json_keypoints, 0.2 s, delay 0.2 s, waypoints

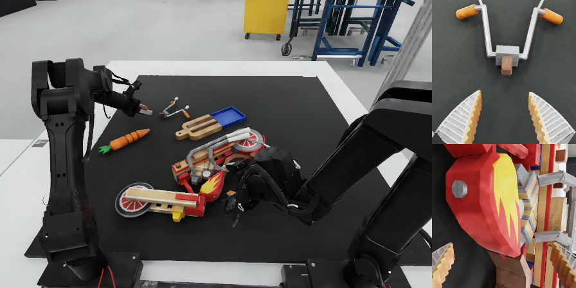R 221 -14 71, 57 67 -48, 36 33 87, 74. L 577 316 67, 51 -57 -64, -73 -68 2, 37. Camera -195 -3 566, 75 4 -66, 4 -100 -1
{"right": {"points": [152.7, -93.7, 129.6, 203.5, -29.0, 30.4, 237.6, 1.8, 112.6]}, "left": {"points": [515.5, 385.1, 143.6, 556.1, 296.7, 67.7, 598.2, 335.7, 66.5]}}

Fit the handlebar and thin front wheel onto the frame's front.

{"right": {"points": [152.1, -95.1, 127.7, 207.2, -22.4, 36.6, 235.9, 2.7, 122.5]}, "left": {"points": [520.6, 384.0, 132.4, 561.9, 292.4, 61.1, 604.8, 328.7, 61.5]}}
